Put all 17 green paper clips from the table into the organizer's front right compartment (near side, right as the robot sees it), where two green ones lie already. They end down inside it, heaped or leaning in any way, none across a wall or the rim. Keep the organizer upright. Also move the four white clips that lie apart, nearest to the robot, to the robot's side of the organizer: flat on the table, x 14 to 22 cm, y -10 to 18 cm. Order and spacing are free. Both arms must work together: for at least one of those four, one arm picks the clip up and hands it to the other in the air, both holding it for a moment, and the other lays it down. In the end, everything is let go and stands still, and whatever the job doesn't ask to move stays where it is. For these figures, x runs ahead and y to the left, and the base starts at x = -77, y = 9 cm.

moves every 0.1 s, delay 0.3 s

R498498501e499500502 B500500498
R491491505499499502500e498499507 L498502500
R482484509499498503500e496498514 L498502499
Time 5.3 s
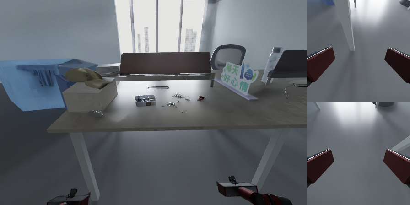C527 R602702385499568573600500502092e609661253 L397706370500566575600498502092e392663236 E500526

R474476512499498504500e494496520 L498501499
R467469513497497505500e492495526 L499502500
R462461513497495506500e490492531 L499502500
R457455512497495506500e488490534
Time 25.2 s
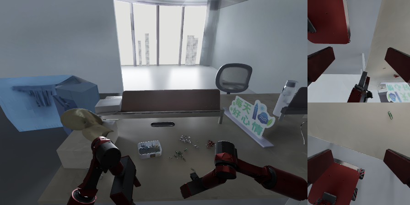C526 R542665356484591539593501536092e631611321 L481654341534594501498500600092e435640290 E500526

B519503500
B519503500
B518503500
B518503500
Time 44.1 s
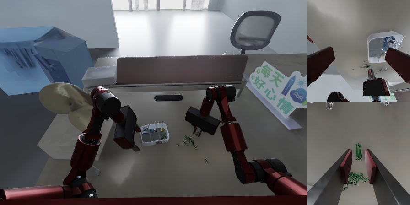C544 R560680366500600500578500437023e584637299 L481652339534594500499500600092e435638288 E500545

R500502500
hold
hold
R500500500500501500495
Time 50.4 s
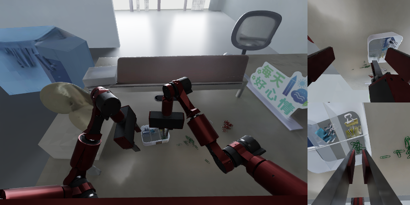C544 R514668358500600499600499493022e562624305 L481652339534594500499500600092e435638288 E500545

R499496499
hold
hold
hold
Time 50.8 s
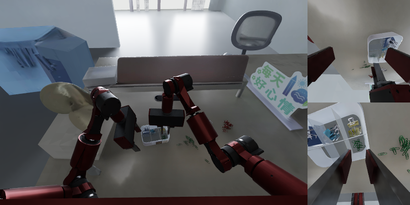C544 R514664358500600499600500493025e561623305 L481652339534594500499500600092e435638288 E500545

R505501500500499501500e505503499
R518505498500494502500e516512497
R535509494500488502500e529521494
R549514488500484501500e540528489
R558516482500481501500e548531484
R562517475500479500500e553532478
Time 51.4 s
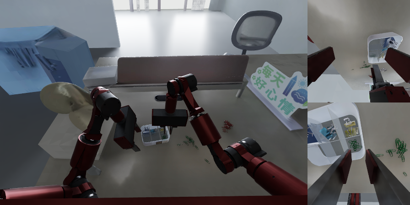C544 R521665357498600500600502504025e568628303 L481652339534594500499500600092e435638288 E500545

R561516470501478499500e552529475
R554514469501480498500e547524474
R542510472500484497500e536516479
R525505482500490498500e522509487
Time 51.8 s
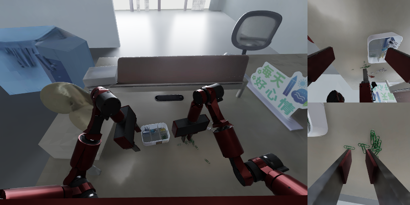C544 R547672348497600500593503536025e587639296 L481652339534594500499500600092e435638288 E500545

R510502493500497500500e509503494
R502501499
hold
hold
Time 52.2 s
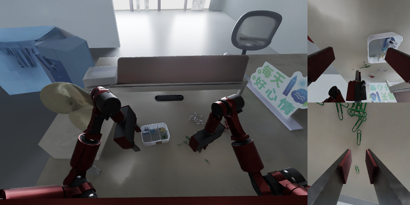C544 R559675340500600500586500550025e599645289 L481652339534594500499500600092e435638288 E500545

hold
R498503504500500500495
R495506508500500500495
R496504506500500500495
R496505506
R495507509
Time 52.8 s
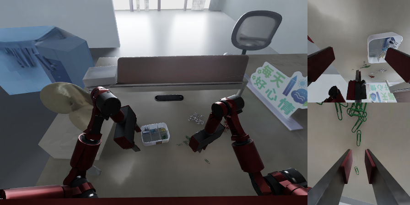C544 R558676341499600500586501550021e599645289 L481652339534594500499500600092e435638288 E500545

R496504506
R498505503
R500507502
R500506500
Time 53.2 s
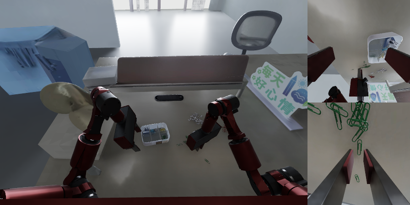C544 R556679344499600500586501550018e597645290 L481652339534594500499500600092e435638288 E500545

R500505500
R500502500
hold
R500500500500500500495
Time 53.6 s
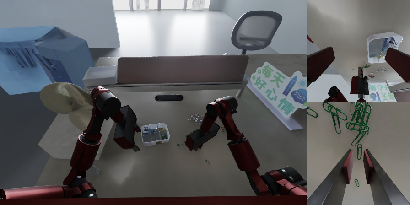C544 R556681345499600500586501551018e597645290 L481652339534594500499500600092e435638288 E500545

R500500500500500500495
R500500500500500500494
R500500500500500500495
R500500500500500500495
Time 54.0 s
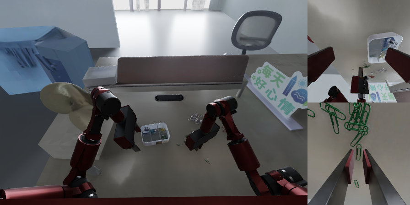C544 R556681345499600500586500550014e597645290 L481652339534594500499500600092e435638288 E500545

R500500500500500500495
R499499499500500500495
R499498499500500500495
R500499500500500500495
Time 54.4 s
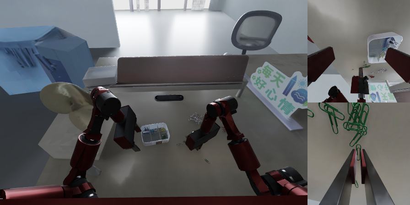C544 R556681345500600500586500550006e597645290 L481652339534594500499500600092e435638288 E500545

R500497500500500500506
R500496500
R500491500
R500487500
R500492500
R500492500
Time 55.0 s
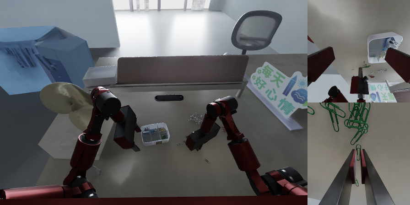C544 R556680344500600500586500551007e597645290 L481652339534594500499500600092e435638288 E500545

R500487500
R500485501
R499486501
R499486500
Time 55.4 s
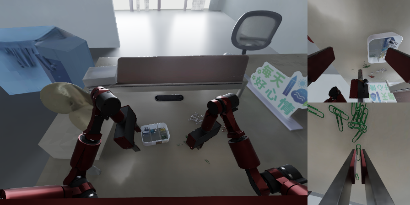C544 R556675344500600500586500551007e596643292 L481652339534594500499500600092e435638288 E500545

R500489500
R500495500
hold
hold
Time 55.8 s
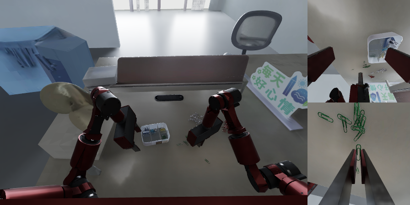C544 R556670344500600500586500551007e596642294 L481652339534594500499500600092e435638288 E500545

hold
R494499503e496497504
R477499511499501501500e486491510
R457498519499502502500e473484518
R443497522e464478521
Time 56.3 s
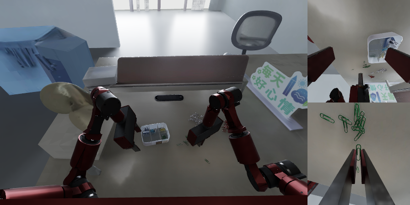C544 R556669344500600500586500551007e594640296 L481652339534594500499500600092e435638288 E500545

R436496522500502500500e459473522
R437496519500503500500e458470520
R445496515501503499500e463472516
R458496511501502498500e470476511
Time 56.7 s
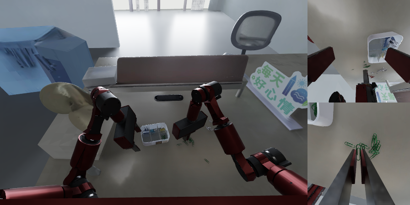C544 R533669353498600499588502547007e581632303 L481652339534594500499500600092e435638288 E500545

R475497506e481485506
R490498501e493494502
hold
hold
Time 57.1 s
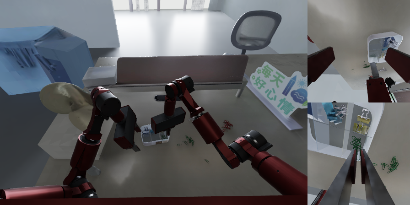C544 R514667358499600499589501545007e569623309 L481652339534594500499500600092e435638288 E500545

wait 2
R500505500
R500512500
R500510500500501500500
R500510500
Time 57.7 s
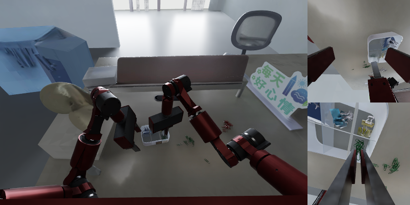C544 R513668358499600500590501545007e567622309 L481652339534594500499500600092e435638288 E500545

R500513500
R500510500e495505492
R500504500e494503494
hold
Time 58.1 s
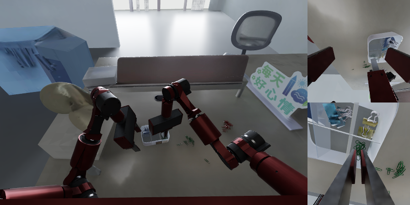C544 R513672358499600500590501544007e567624308 L481652339534594500499500600092e435638288 E500545

R500499499500500500514
R500499500500500500505
R500500500500500500494
hold
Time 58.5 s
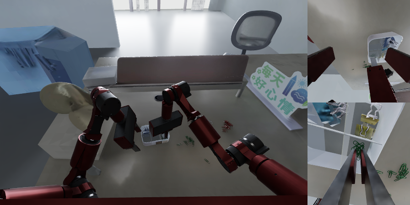C544 R514675358500600500590500543017e567625306 L481652339534594500499500600092e435638288 E500545

hold
hold
hold
R500494500
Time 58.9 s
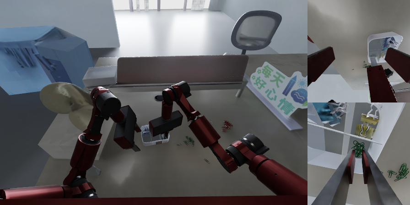C544 R514675358500600500590500543012e566625306 L481652339534594500499500600092e435638288 E500545

R500487500
R500486500
R500486500
R500491500
R500490500500500500508
R500487500500500500508e492497498
